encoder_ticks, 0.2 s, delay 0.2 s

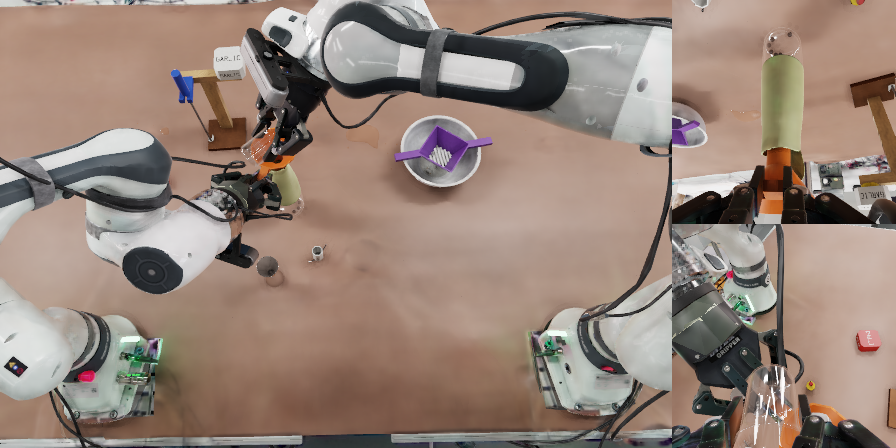R joints 37 14 21 -95 35 124 -73, 299 128 388, -30 53 -79, 91 42 -7, 46. L joints -38 -30 -22 -161 59 160 87, 283 149 290, 67 -25 -70, 34 94 -1, 16. Camera -82 9 1055, 33 0 -94, -1 -100 -1
2468,2213,2283,964,2443,3455,1216,46,1612,1702,1798,220,2715,3867,3043,16

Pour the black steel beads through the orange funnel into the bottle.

2492,2095,2264,861,2298,3406,1383,7,1612,1702,1798,220,2715,3867,3043,0
